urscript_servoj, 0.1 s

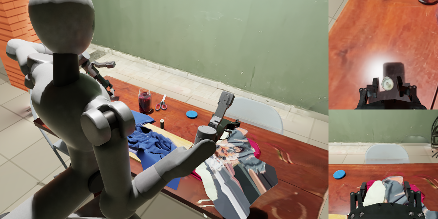R joints -5 9 34 -125 -3 49 52, 461 -325 239, 92 26 -30, 27 -96 -1, 70. L joints -70 77 99 -70 -51 5 -50, 427 445 37, 38 -44 -81, -76 -65 0, 37. Camera -295 -740 891, 57 57 -59, 71 -70 0
servoj([-0.0787, 0.1573, 0.5936, -2.1842, -0.0536, 0.8502, 0.9147]) # right
rq_move(0) # right
servoj([-1.2140, 1.3429, 1.7221, -1.2175, -0.8951, 0.0818, -0.8697]) # left
rq_move(122) # left

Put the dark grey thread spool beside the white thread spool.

servoj([-1.2179, 1.3385, 1.7204, -1.2187, -0.8920, 0.0819, -0.8731]) # left
rq_move(116) # left
